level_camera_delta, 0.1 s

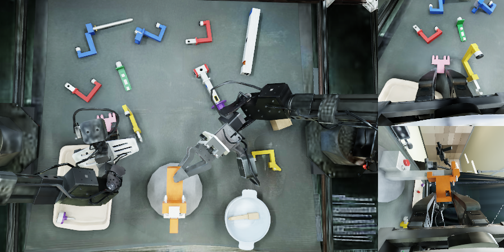R 3 525 -71, -71 -1 -70, 1 -100 0, 36. L -190 688 36, -19 72 66, 97 3 25, 20. Camera 699, 5 100 7, 100 -5 0

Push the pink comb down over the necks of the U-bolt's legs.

R504503488501496499464 L502496500500500499480
